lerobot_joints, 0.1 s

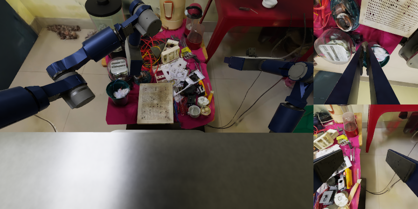R joints -85 78 109 -131 24 91 -4, 575 -370 223, 74 4 -67, 1 -100 -4, 86. L joints -142 -114 141 -50 -21 112 24, 531 132 175, -4 24 -97, -97 -22 -2, 4. Torso joints 111. Base. Head 0 66. Camera 120 0 723, 41 1 -91, 0 -100 0
{"right_j1.pos": -85.4, "right_j2.pos": 77.7, "right_j3.pos": 108.8, "right_j4.pos": -131.3, "right_j5.pos": 23.7, "right_j6.pos": 91.4, "right_j7.pos": -4.0, "right_grip.pos": 100, "left_j1.pos": -141.7, "left_j2.pos": -114.3, "left_j3.pos": 141.4, "left_j4.pos": -49.9, "left_j5.pos": -20.8, "left_j6.pos": 112.1, "left_j7.pos": 23.6, "left_grip.pos": 5, "t1.pos": 111.4, "forward.pos": 0.0, "left.pos": 0.0, "turn_left.pos": 0.0, "pan.pos": 0.0, "tilt.pos": 65.8}

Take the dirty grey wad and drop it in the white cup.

{"right_j1.pos": -85.4, "right_j2.pos": 77.7, "right_j3.pos": 108.8, "right_j4.pos": -131.3, "right_j5.pos": 23.7, "right_j6.pos": 91.4, "right_j7.pos": -4.0, "right_grip.pos": 100, "left_j1.pos": -140.0, "left_j2.pos": -114.2, "left_j3.pos": 139.7, "left_j4.pos": -51.4, "left_j5.pos": -22.8, "left_j6.pos": 111.7, "left_j7.pos": 21.8, "left_grip.pos": 2, "t1.pos": 111.4, "forward.pos": 0.0, "left.pos": 0.0, "turn_left.pos": 0.0, "pan.pos": 0.0, "tilt.pos": 65.8}
